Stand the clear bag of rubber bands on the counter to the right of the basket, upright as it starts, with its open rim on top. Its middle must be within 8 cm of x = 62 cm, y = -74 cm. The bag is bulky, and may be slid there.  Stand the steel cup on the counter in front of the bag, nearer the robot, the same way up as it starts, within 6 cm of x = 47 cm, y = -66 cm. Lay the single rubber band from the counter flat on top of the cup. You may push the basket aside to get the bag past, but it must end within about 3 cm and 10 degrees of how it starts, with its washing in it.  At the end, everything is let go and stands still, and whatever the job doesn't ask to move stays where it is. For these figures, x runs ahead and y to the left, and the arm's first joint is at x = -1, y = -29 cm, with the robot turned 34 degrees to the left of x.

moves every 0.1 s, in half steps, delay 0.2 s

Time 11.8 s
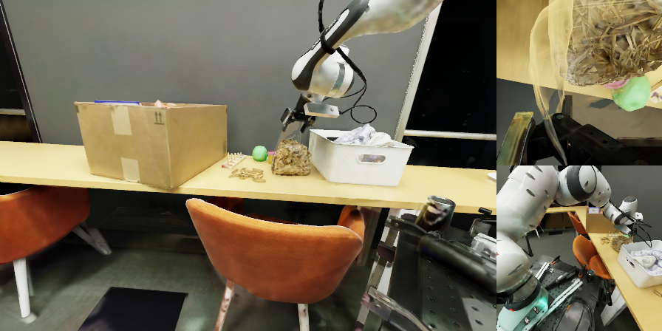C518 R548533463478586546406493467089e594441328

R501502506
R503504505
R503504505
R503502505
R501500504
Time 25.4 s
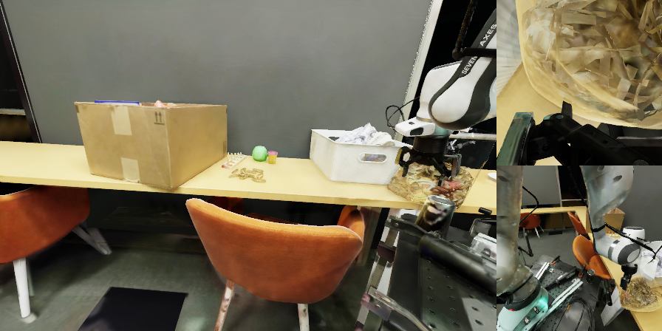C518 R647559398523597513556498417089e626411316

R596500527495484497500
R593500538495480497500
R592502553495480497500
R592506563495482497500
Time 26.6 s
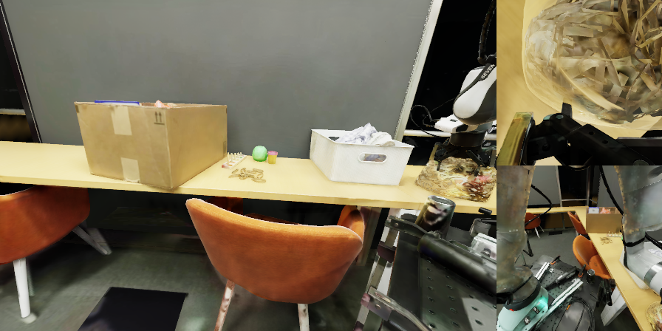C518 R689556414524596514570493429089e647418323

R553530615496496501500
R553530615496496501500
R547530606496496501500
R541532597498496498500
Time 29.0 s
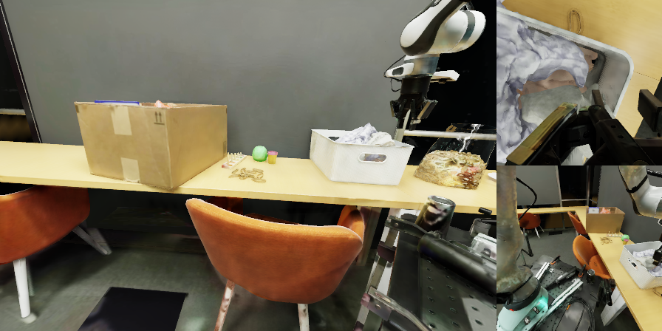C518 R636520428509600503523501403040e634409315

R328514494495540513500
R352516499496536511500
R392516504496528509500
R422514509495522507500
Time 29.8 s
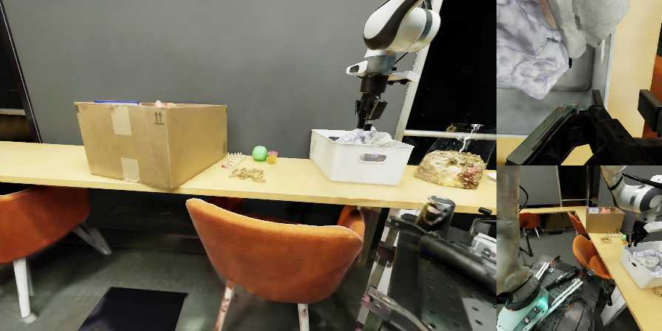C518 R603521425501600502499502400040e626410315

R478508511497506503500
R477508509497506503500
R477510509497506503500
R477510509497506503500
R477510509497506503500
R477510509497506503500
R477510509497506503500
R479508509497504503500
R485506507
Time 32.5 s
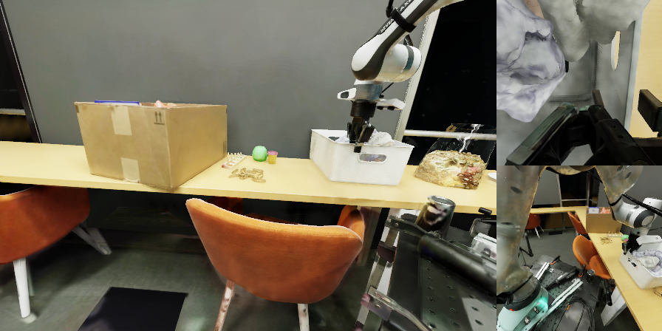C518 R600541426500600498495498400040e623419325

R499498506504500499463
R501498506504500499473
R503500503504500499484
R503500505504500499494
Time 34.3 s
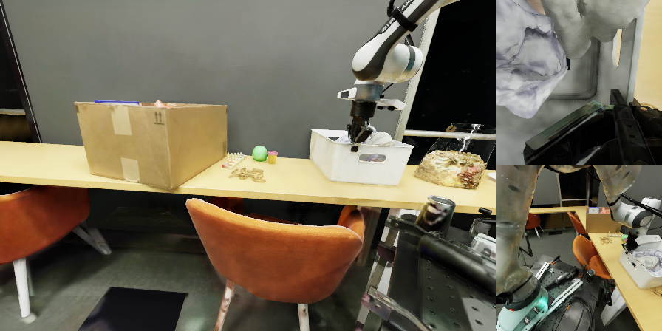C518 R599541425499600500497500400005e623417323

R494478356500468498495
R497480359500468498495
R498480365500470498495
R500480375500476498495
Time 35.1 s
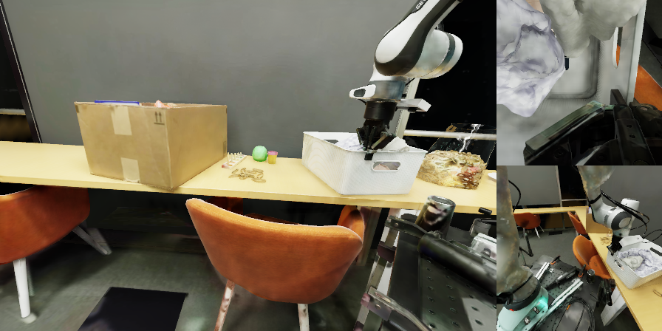C518 R596541397499600500515500401005e625405307

R504484456500492498495
R505484468500492498495
R504484474500492498495
R503484477500492498495
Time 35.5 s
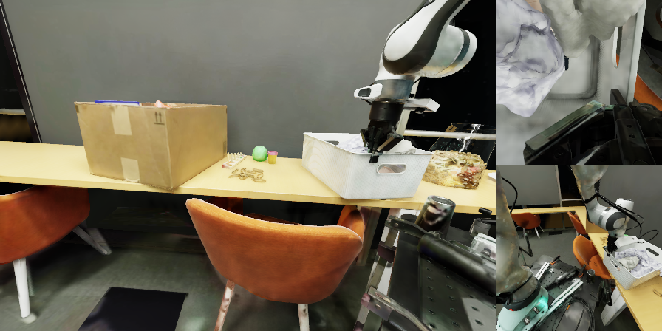C518 R596541391499600500516500401005e625403303

R503484477500492498495
R503484477500492498538
R503484479500494498538
R503484485500494498536
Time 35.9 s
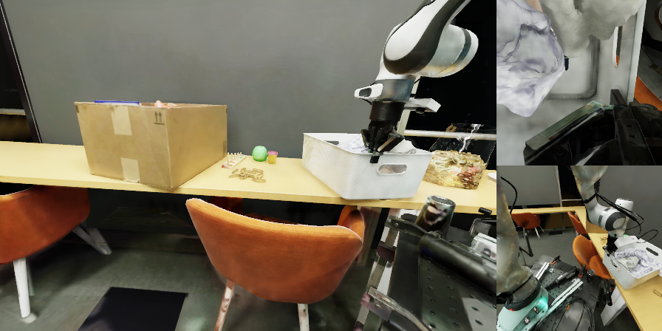C518 R596541390499600500517500401006e626402302

R505490493500498498526
R506498499500498498516
R507504503500500498507
R507508503
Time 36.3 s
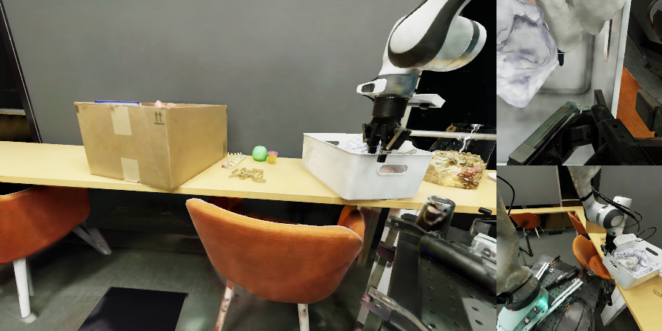C518 R596538387500600500519500402039e626401299

R505508505
R505506505
R504506507
R504506507
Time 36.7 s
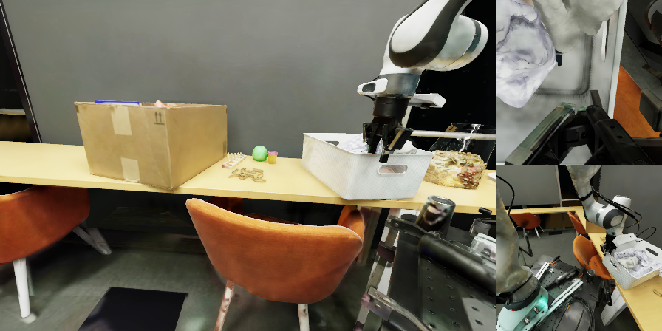C518 R596538387500600500520500402043e626400298

R504506507
R504506507
R504496507
R504484507
R504454507
R503424505
R513400477501506494512
R521386448501512487512
R537424399503522475533
R546468358504530464524
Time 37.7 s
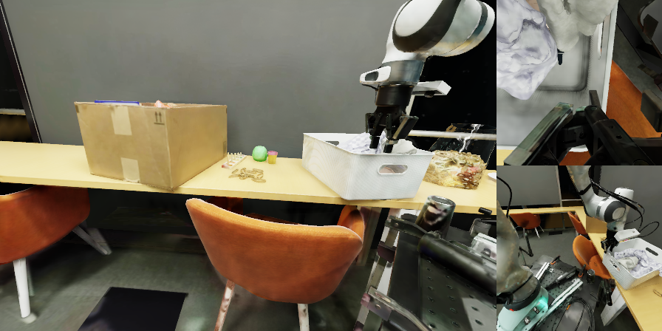C518 R597529386502600499519499402050e627398292

R548526341505536458533
R549566343504538456523
R540582376504534462513
R530584407505530468500
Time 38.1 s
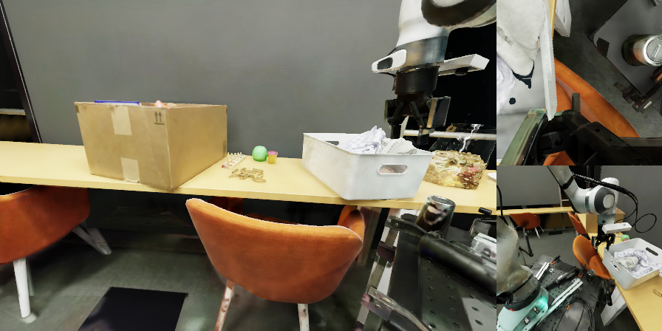C518 R603524368519598499507497400080e629394278

R519566447503522479500
R508552472503518485500
R499534494503512493500
R493522506502508498500
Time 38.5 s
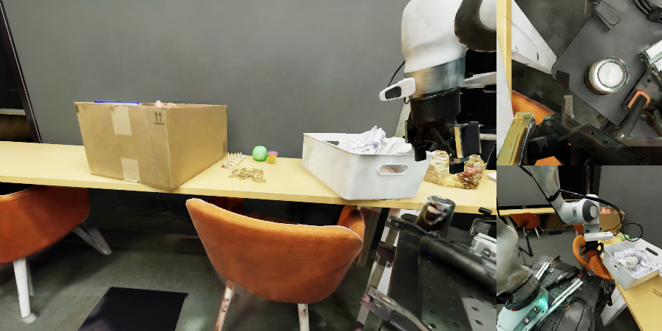C518 R609535352536593497494499400089e628394276

R490514510
R489510513
R489510513
R489510513
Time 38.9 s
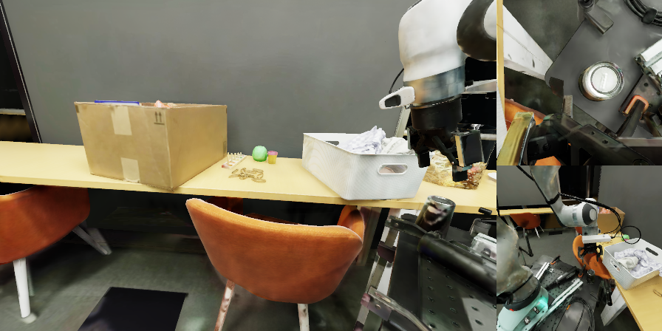C518 R610537350538592495491499400089e627394278

R489508513
R489508513
R489506513
R489506513
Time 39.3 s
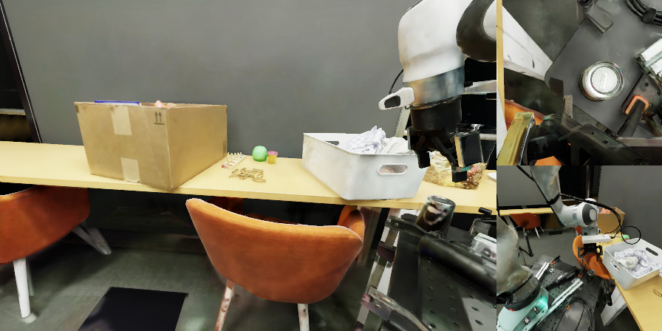C518 R610537351538592495491499400089e627394278

R489506513
R489508513
R489508513
R490508510
R492506510
R492506510
R494504510
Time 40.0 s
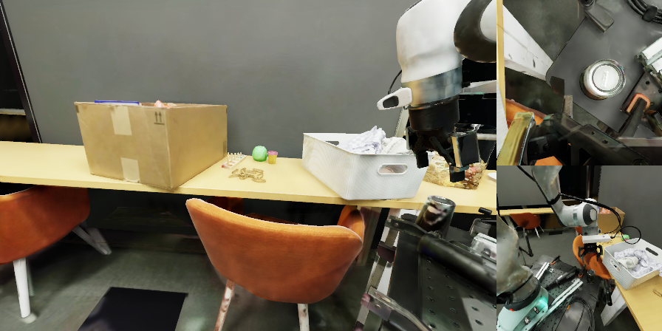C518 R609538351538592495490499400089e627394279

R494504508
R494506508
R494506508
R494506508
R494504508
R494504508
R494504508
R495504507
R495504507
R495504507
R497504505
R497504505
R498502502
hold
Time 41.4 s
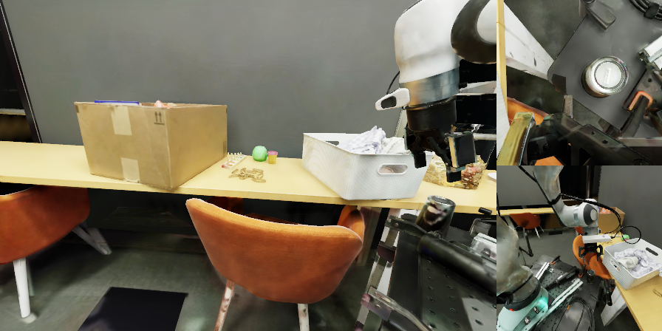C518 R609538352538593496490499401089e627395280

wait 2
R511526502
R520552499
R528574498
R531580493
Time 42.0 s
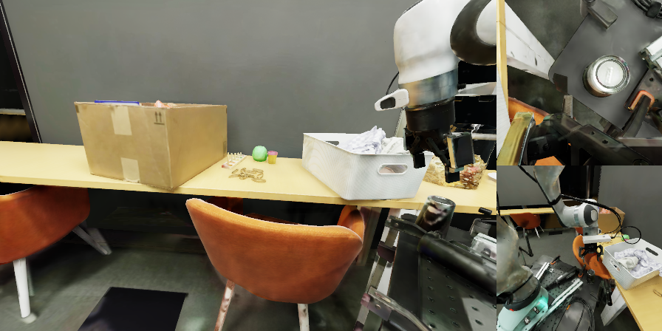C518 R609539352538593496490500400089e627395281

R529574491
R523554493
R520542496
R518534496
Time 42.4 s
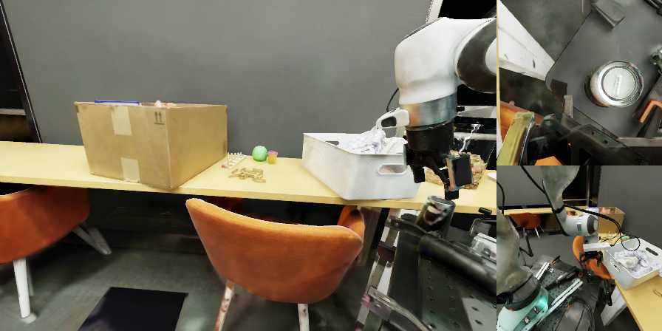C518 R612549352538593496490500400089e626397290

R516528498
R516524498
R516522498
R516520498
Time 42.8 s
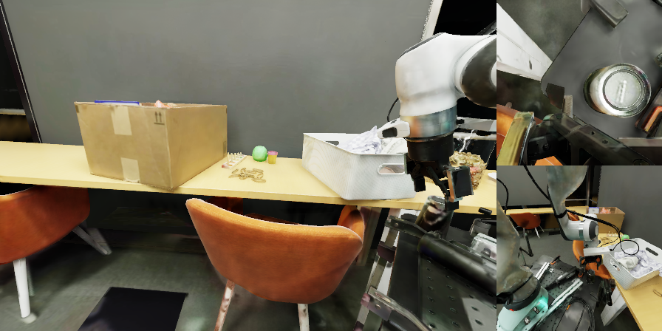C518 R614554352537593496490499400089e626399295

R516520500
R515520501
R513514501
R511508502
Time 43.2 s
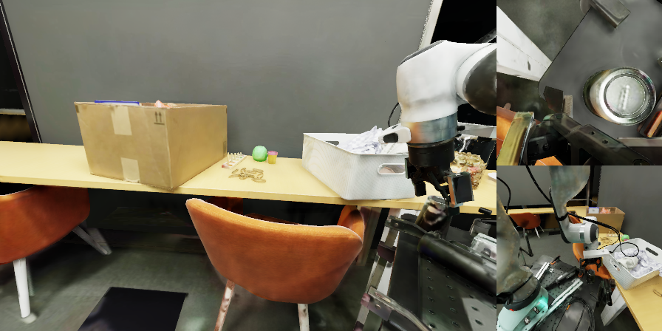C518 R615557351537593496490499400089e626400298

R509504502
R509502502
R509500502
R509500502
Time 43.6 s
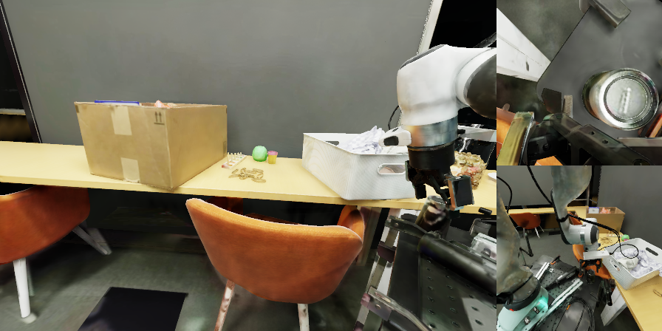C518 R615559351537593495490499401089e626401299

R509500502
R509500502
R509500502
R507500503
R504500501
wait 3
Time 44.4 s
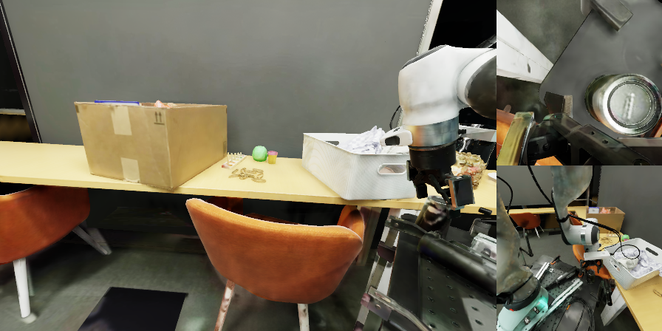C518 R616559352537593496489500401089e626401299

R500500498500498500460
R500500498500500500460
R500500498500500500460
R499500496500500500460
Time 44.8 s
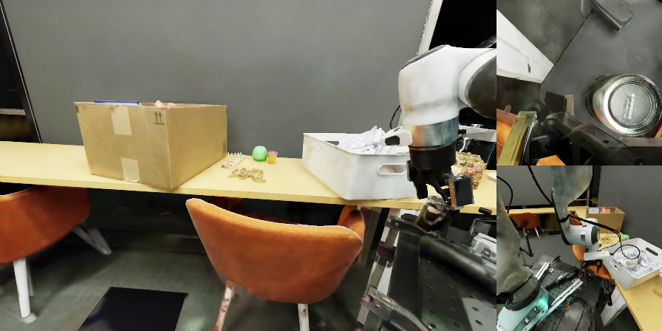C518 R616559352537593496489500401075e626401299

R499500496500500500460
R499500496500500500460
R499500496500500500460
R499500496500500500460
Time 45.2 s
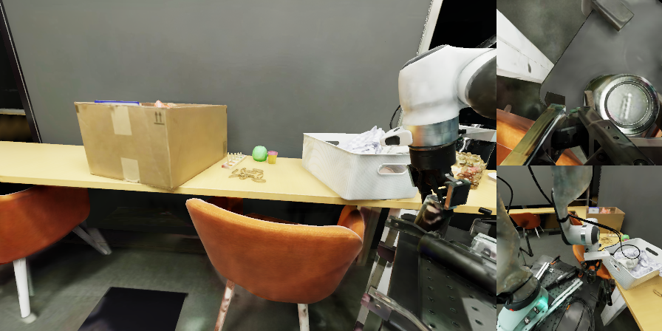C518 R616559352537593496489500401054e626401299

hold
hold
hold
hold
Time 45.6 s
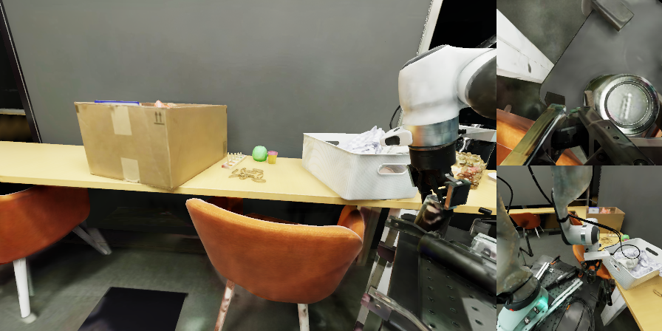C518 R616559352537593496490500401054e626400298

R499490496
R499480496
R499448496
R499416496
R510368506
R519332512
R548318538
R569320560
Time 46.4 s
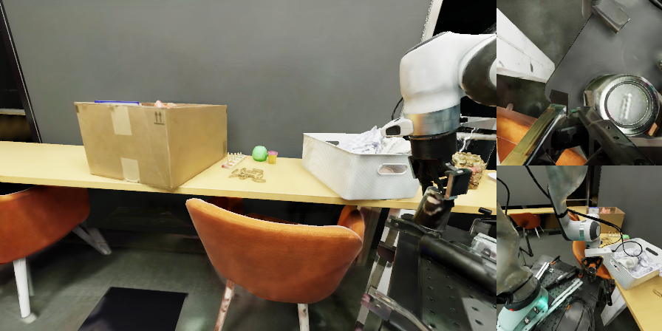C518 R616551353536593495488499401054e627398291

R595338585
R611356602
R627384609
R635406609492498502490
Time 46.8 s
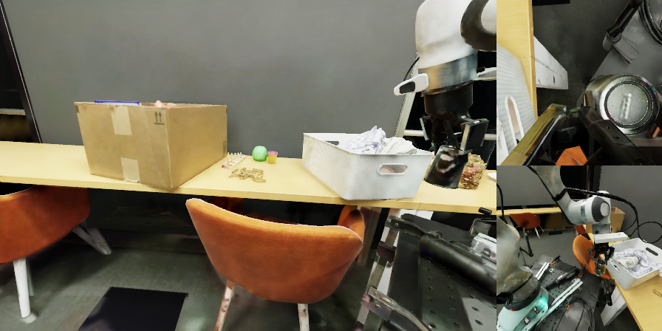C518 R625527363538593498489503401054e631394275

R649436604492498502490
R658460600492498500490
R668492597492498500490
R672516598491498498490
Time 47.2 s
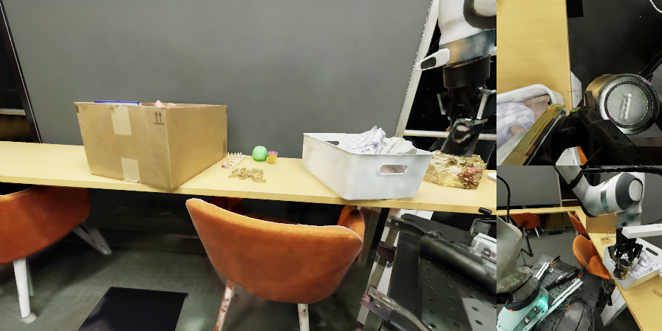C518 R649512380537593499488503401054e635394277

R664548598494496499490
R654572599494496499490
R638600594494494499490
R627620590494494499490
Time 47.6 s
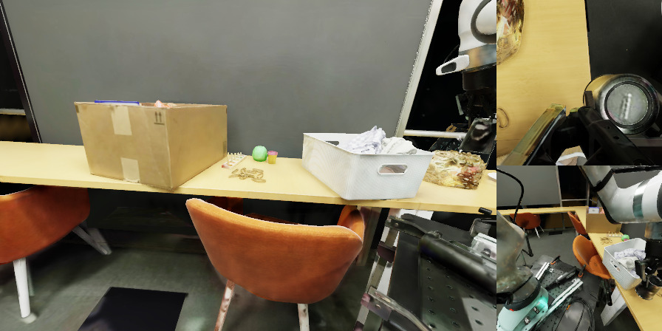C518 R671514390537593497487502401054e638396288

R611632582496496499490
R599636576
R576628563e525584619
R557620553e519580602
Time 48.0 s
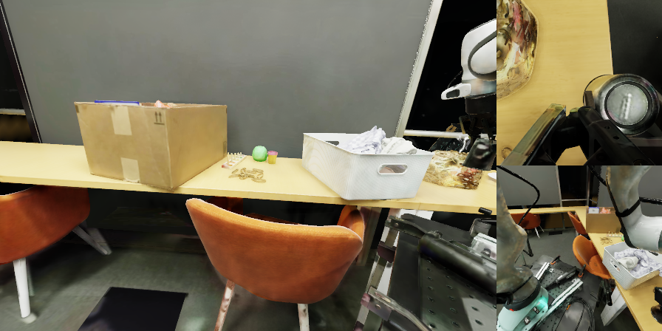C518 R690534401537593496487501401054e643405308

R536602539
R517588531
R508566525
R506550519
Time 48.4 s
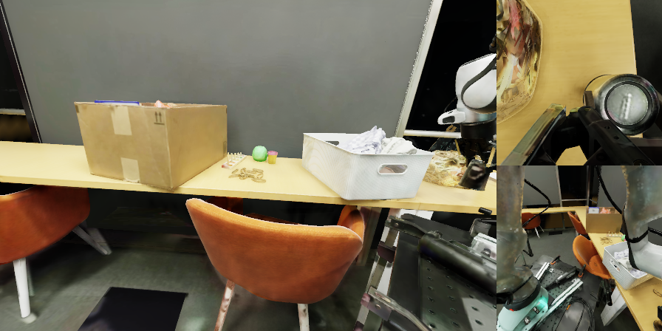C518 R696549405538593496488500401054e646414320

R506536517
R505528515
R505518513
R505510513
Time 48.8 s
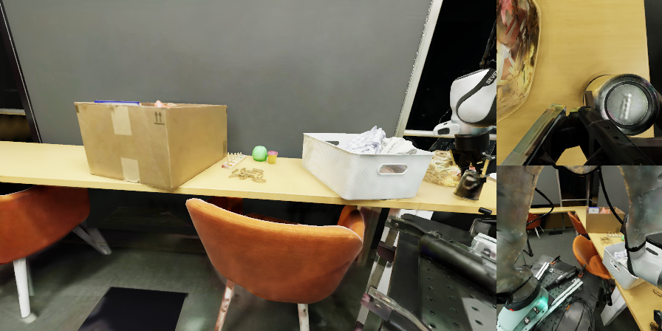C518 R697558406537593496490500401054e647419325

R505504511
R505504511
R504504509500500500526
R504504509500500500526
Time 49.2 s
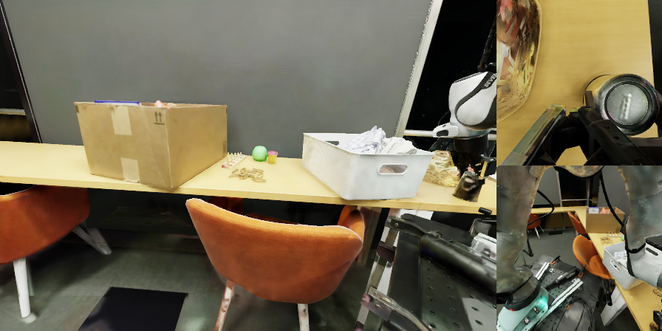C518 R697559406537593496490500401054e647420326

R504504509500500500526
R504504509500500500519
R504504509500500500509
R504504507
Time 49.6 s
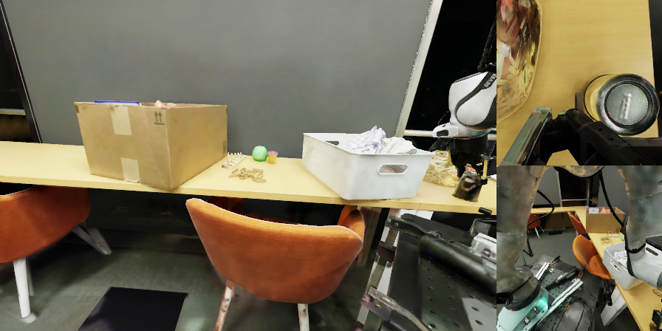C518 R697559406537593496490500401075e647420326

R503502505
hold
hold
hold
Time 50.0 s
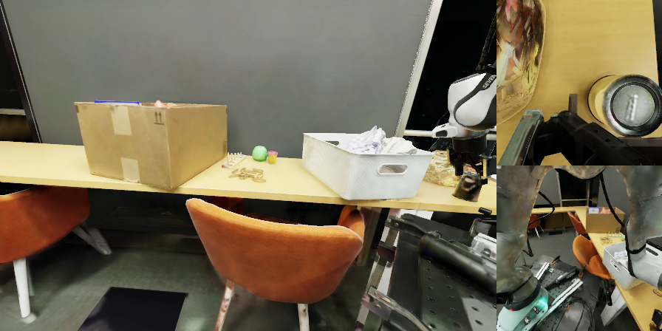C518 R697559407538593496490500400080e647421326

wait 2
R502490498
R502478498
R501446496
R499416494
R474384510497496507494
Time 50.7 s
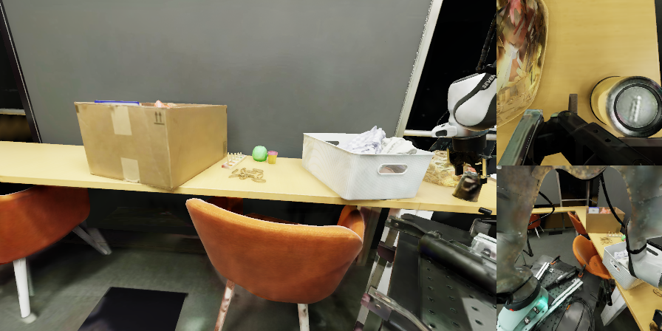C518 R697559408538592497490501400080e647421326

R447364526497488513494
R402390557495478524484
R370426579493470530489
R360478597492464537482
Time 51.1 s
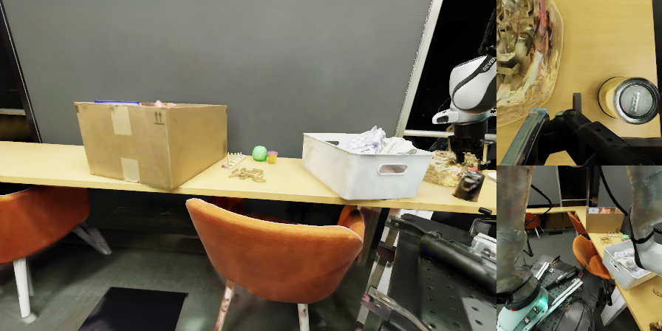C518 R695545413536593498492501400073e646417322

R363518609490460539491
R385562616492460539493
R407594622492460539500
R431606612493466534500
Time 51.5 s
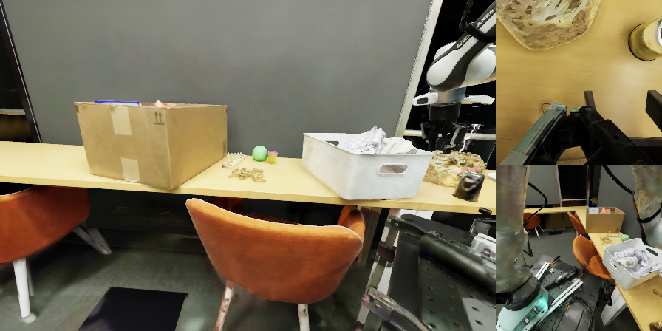C518 R675539426521598501509499400053e646418323

R447602600494472530500
R462578578495478524500
R471552560496484519500
R478524540497490513500
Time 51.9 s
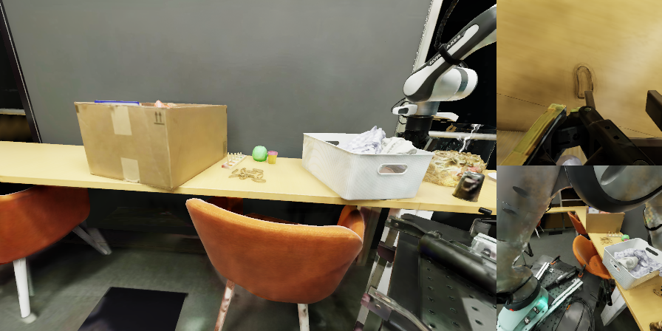C518 R664554442506600501527499404053e650433334

R483506524498494511500
R484496512498496509500
R484494504497496507500
R485494499497496507500
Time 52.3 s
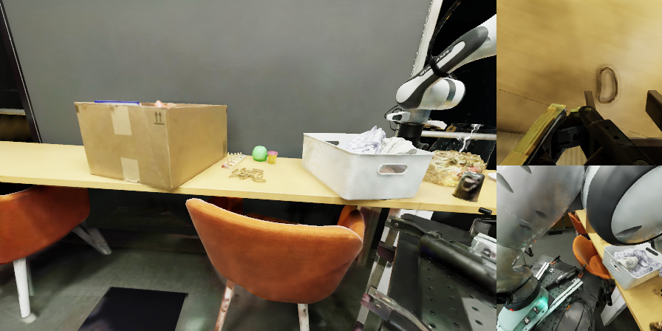C518 R663558446503600501529500404053e651440338

R485496497497496507500
R487498497497496507500
R487498497497496507500
R487498497497496507500
R485498497497496507500
R485498497497498507500
R487498497497498507500
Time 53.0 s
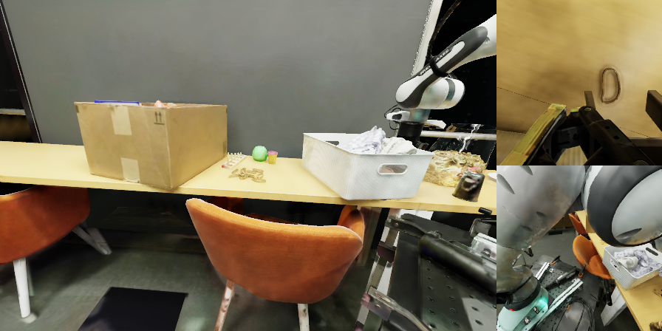C518 R663558447503600501530500405053e651441339

R493498497
R496500499
hold
R496500499
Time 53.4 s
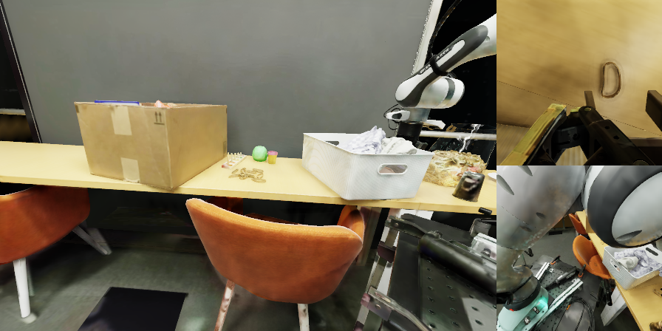C518 R662557447501600500531500405053e651441339

R496500499
R496500499
R496500499
R496500499
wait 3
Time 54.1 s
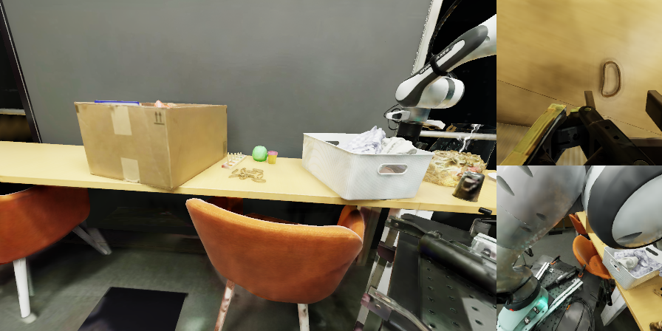C518 R662557447500600500531500405053e652441339

hold
R500522498
R500544498
R500560498
R500566502
R502560508
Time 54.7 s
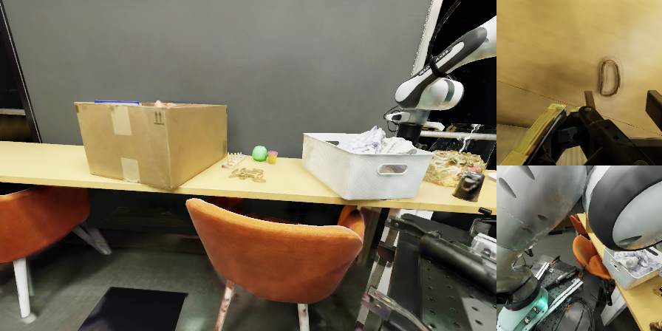C518 R661560446499600499531499405053e652442339

R504544509
R505532511
R507524511505500495500
R507522511505500495500
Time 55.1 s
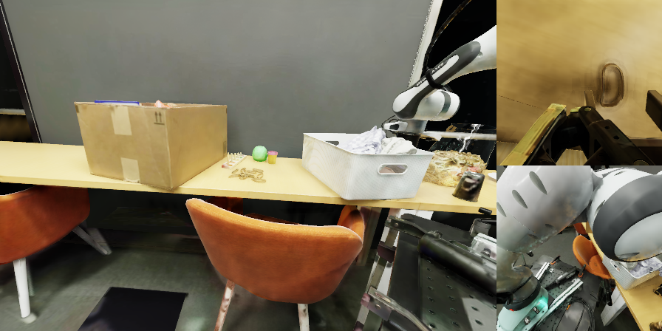C518 R661569445498600498531498405053e652447341

R506522509505500495500
R506522509505498495500
R506522509505498495500
R508520508503498495500
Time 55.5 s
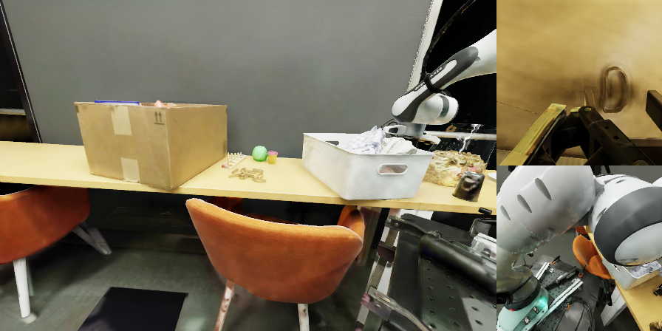C518 R661572445498600498531499405053e653449342

R508514508503500495500
R509508510505500495500
R508504508505498495500
R508504508505498495500
